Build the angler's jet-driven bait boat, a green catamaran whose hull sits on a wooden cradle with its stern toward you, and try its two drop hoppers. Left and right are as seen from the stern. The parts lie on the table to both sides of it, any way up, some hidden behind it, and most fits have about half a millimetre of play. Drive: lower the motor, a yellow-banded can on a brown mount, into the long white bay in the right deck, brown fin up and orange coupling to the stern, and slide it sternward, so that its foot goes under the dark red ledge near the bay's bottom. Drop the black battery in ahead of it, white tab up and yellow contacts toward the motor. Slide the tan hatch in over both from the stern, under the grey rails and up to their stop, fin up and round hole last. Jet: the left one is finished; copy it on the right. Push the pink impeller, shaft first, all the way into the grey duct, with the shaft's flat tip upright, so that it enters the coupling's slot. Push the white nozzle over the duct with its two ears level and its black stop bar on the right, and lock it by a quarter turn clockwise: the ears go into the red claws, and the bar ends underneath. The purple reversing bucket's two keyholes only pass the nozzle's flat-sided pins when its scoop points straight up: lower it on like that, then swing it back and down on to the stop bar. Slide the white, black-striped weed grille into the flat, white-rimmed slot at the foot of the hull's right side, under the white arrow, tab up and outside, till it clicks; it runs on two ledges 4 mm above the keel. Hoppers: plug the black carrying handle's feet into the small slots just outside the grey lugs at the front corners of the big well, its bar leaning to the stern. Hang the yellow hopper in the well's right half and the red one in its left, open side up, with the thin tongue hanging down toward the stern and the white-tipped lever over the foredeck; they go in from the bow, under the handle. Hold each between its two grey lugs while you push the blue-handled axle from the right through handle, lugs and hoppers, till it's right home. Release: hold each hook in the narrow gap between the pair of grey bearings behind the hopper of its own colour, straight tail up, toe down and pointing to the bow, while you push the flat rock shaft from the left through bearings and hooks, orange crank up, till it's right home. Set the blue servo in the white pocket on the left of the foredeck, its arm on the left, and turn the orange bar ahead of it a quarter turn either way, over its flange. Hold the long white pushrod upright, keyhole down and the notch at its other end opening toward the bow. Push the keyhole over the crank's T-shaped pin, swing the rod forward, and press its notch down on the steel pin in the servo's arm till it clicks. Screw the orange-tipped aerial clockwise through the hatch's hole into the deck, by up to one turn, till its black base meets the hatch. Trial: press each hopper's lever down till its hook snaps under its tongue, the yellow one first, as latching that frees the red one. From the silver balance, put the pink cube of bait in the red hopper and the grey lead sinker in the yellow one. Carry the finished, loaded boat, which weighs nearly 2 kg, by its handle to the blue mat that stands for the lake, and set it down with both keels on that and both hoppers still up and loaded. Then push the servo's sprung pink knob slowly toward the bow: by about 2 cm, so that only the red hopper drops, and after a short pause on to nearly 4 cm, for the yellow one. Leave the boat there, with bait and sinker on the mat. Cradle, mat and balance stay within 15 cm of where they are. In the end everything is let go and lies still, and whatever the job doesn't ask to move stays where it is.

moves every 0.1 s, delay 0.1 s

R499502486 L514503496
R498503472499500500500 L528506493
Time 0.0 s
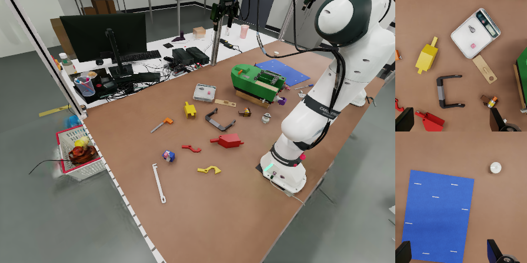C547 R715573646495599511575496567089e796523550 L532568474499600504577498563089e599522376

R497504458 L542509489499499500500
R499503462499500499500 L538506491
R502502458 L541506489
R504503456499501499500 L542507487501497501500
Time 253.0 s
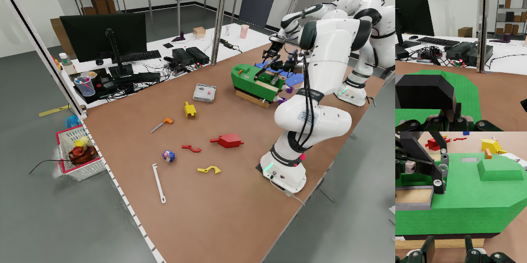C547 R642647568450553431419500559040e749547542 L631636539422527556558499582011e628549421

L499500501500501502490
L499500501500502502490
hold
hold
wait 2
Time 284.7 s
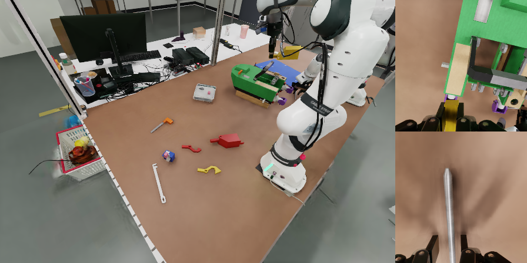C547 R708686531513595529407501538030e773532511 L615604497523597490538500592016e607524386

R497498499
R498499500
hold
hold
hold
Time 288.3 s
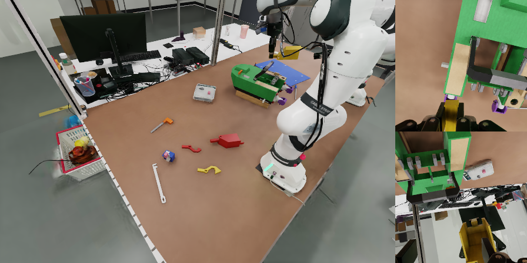C547 R666594486419543539449480416078e801521534 L615604497523597490538500592016e607524386

R477498490516493504500
R482504494512496503500
R484507496510497502500
R486507497508497501500
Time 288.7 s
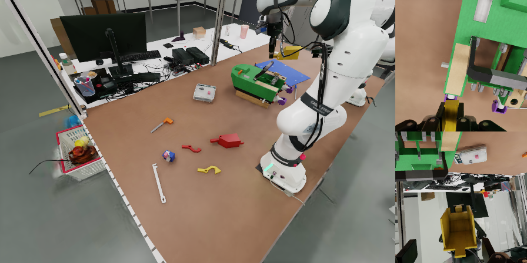C547 R659589483412530537459492409078e798521530 L615604497523597490539500592016e607524386

R486507497508497501500
R487507497507498501500
R490509497505498500500
R493510496504499499500
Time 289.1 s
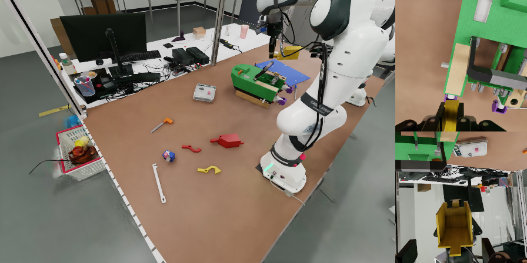C547 R656588483410525536462497408078e797521529 L615604497523597490539500592016e607524386

R495511496
R496510496
R496510496
R496510496
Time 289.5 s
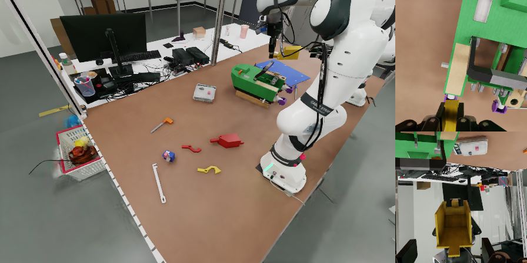C547 R655588483410524536462498407078e797521528 L615604497523597490539500592016e607524386

R496509497
R497507497
R498504498
R499502499
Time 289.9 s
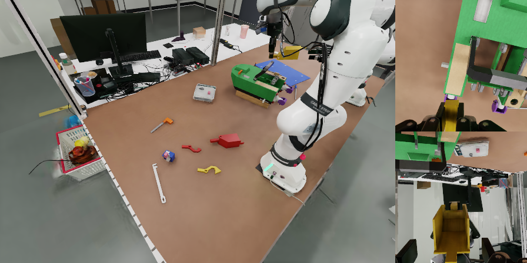C547 R654591482410524537462500407078e796522526 L615604497523597490539500592016e607524386

hold
hold
hold
hold
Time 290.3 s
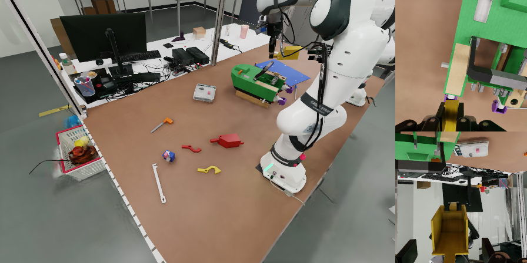C547 R654591482410524537462500407078e795522526 L615604497523597490538500592016e607524386

hold
hold
R491503506
R482505511
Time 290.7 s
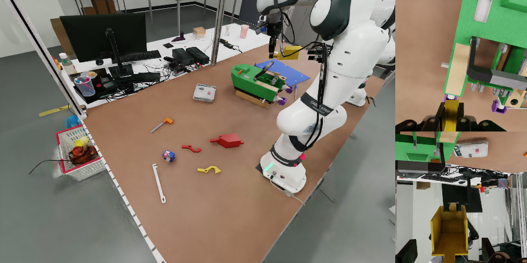C547 R654591482410524536463500407078e795522526 L615604497523597490538500592016e607524386

R478506512
R475506511
R476506506
R478505503
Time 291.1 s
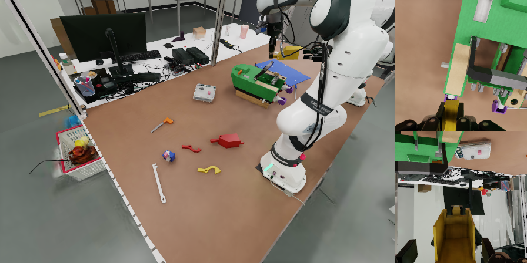C547 R649592486411526537462500408078e793522525 L615604497523597490538500592016e607524386

R481505502
R485504500
R486503500
R487503500
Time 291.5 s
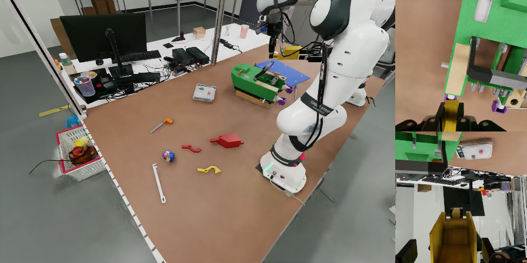C547 R645594488411526537462501408078e791523522 L615604497523597490538500592016e607524386

R487503501
R487503501
R489502500
R492502499
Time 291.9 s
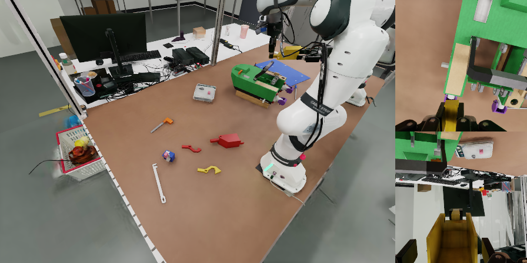C547 R642594489411526537462501408078e789524521 L615604497523597490538500592016e607524386

R494501498
R495501498
R496501498
R496501498
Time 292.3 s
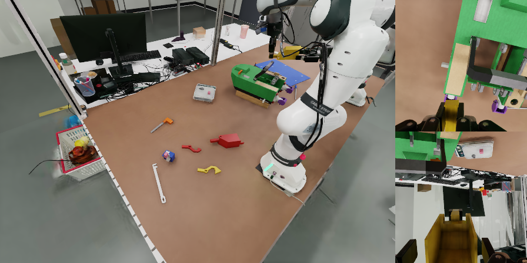C547 R641595489411526537462501408078e789524521 L615604497523597490538500592016e607524386

R497501498
R498501499
hold
hold
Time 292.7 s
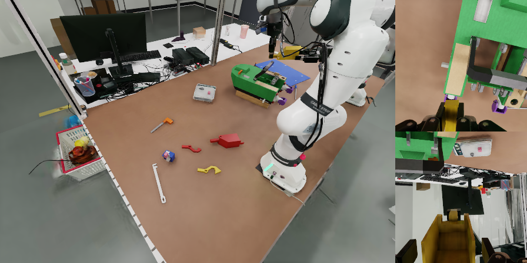C547 R640595488410525537462500407078e788524520 L615604497523597490538500592016e607524386

hold
R500499500501500499460
R501499500501500499460
R501500500501500499460
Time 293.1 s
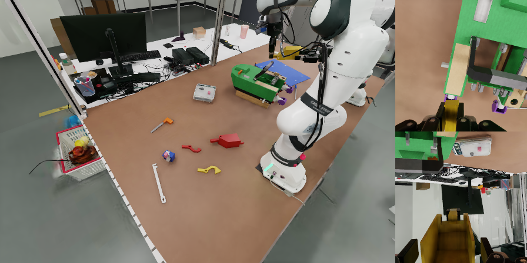C547 R640595488410525536462500407071e788524520 L615604497523597490538500592016e607524386

R501500500501500499460
R501500500501500499460
R501500500501500499460
R501500500501500499460 L500500500499500500522
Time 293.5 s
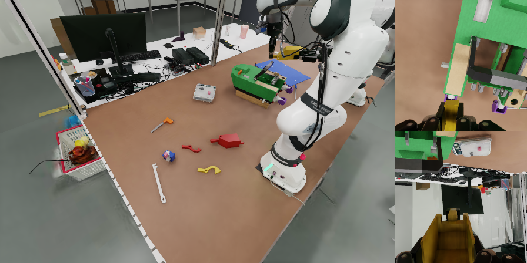C547 R640595488410525536462500407057e788524520 L615604497523597490538500592016e607524386

L500500500499500500522
L500500500499500500522
L500500500499500500514
L500501500500500500505
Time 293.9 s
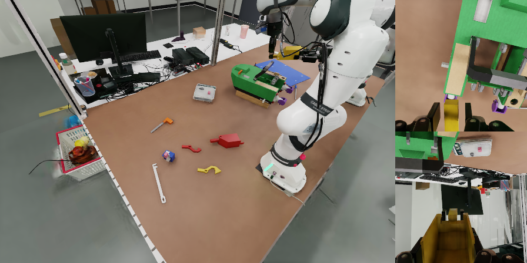C547 R640595488410525536463501407057e788524520 L615604497523597490539500592036e607524386

hold
hold
hold
hold
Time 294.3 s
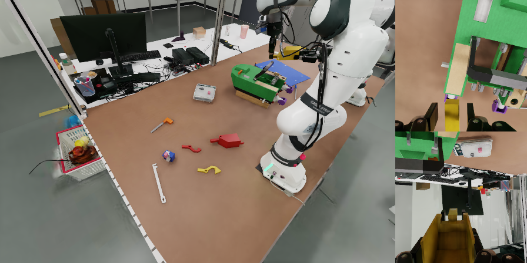C547 R640595488410525537463501407057e788524520 L615604497523597490539500592038e607524386

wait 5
L496487501
L494477502
L493474502
L493472502
L493475501
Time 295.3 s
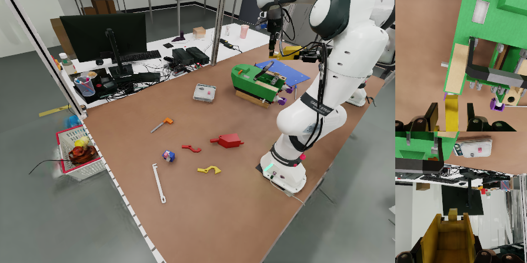C547 R640595488410525537463501407057e788524520 L614600498524597491539499592038e607524386

L493478501
L493481501
L493485501
L494489501
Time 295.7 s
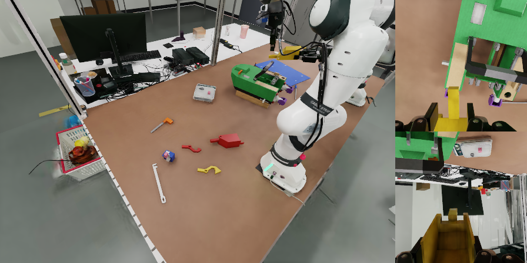C547 R640595488410525537462501407057e788524520 L613593499524597491539499592038e607524386

L495494501
L496497501
R501500500482506508490 L496499500503519498500
R501500500464511515490 L496499500508538496500
